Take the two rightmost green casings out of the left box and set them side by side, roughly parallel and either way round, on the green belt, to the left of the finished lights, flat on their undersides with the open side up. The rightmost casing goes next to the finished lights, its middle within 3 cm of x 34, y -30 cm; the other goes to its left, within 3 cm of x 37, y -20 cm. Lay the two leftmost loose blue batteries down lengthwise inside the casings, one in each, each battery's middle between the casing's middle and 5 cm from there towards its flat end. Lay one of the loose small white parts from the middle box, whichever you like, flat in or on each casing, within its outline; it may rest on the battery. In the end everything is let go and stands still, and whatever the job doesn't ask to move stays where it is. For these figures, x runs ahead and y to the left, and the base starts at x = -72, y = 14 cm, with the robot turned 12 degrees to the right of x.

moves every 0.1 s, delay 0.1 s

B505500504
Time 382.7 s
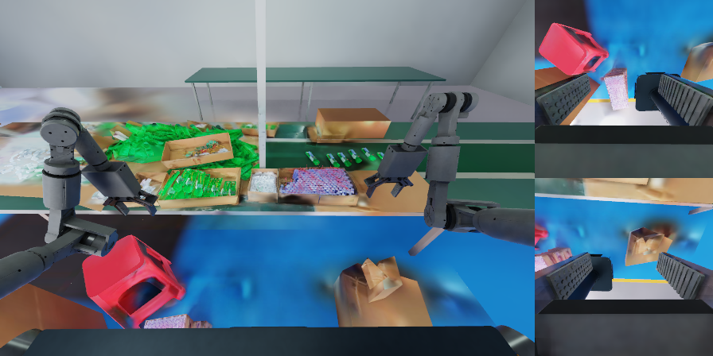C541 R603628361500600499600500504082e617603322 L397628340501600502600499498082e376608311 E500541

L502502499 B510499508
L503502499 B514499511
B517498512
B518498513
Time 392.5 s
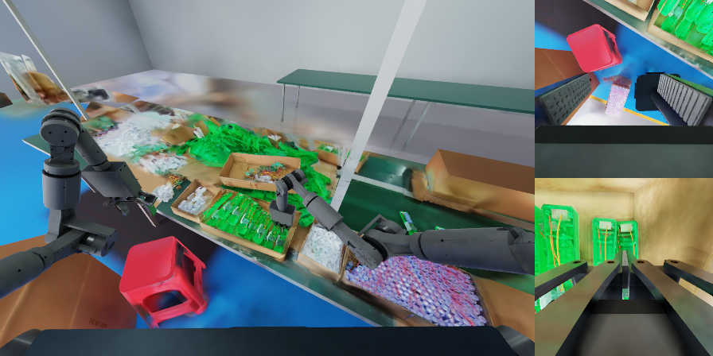C541 R514683367507598516593499463000e562609305 L392623341501600502600499499081e371603312 E500541

hold
R503507501500495501500
R507513501499490501500
R507513500499494500500e517500509
R503511500e513496511
R503505502
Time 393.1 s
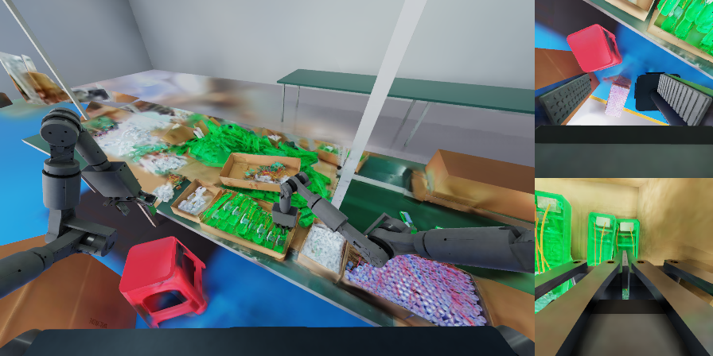C541 R515688367504599516596500471000e566610306 L392623341501600502600499499081e371603312 E500541

hold
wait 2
R500501500
R500502500
R499502499
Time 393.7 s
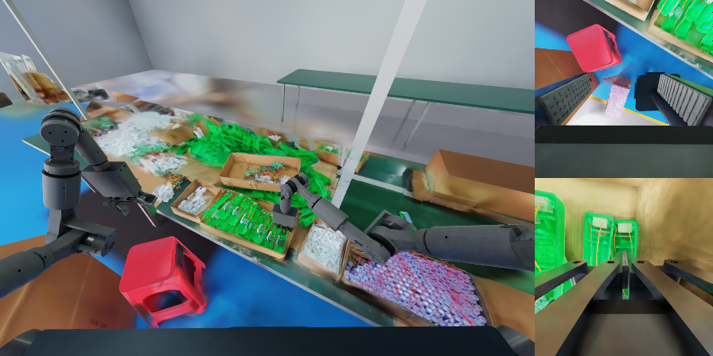C541 R515689368505599516596500471000e567609308 L392623341501600502600499499081e371603312 E500541

R500502499e508495509
R500502500e510493512
R503502502
R501503501
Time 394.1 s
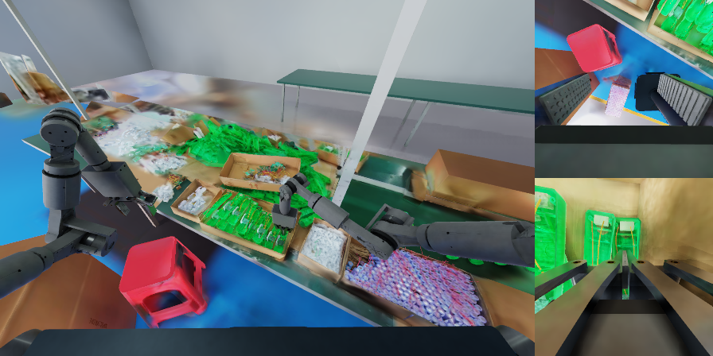C541 R515689368504599516596501471000e569608310 L392623341501600502600499499081e371603312 E500541

R500502500
R500502499
R500502500e506494509
R500500500
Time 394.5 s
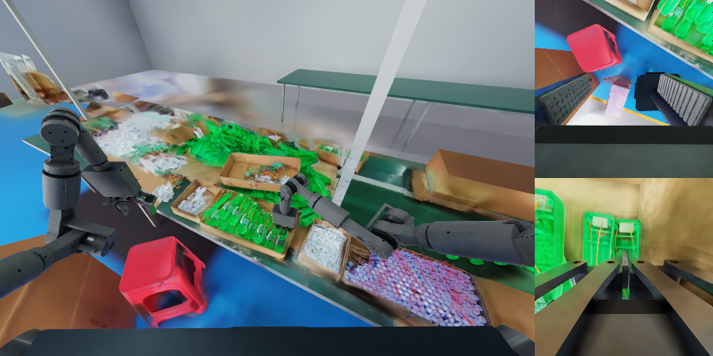C541 R515690368504599516596501471000e570607311 L392623342501600502600499499081e371603312 E500541

R500500500
R499501499
hold
R500500500500500500520
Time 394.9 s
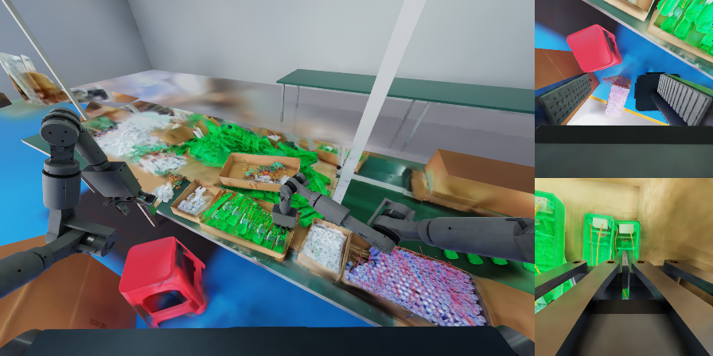C541 R515689368504598517596501471000e571606313 L392623341501600502600499499081e371603312 E500541

R500500500500500500520
R500500499500500500518
R500500500500500500511
R500500500499500500511
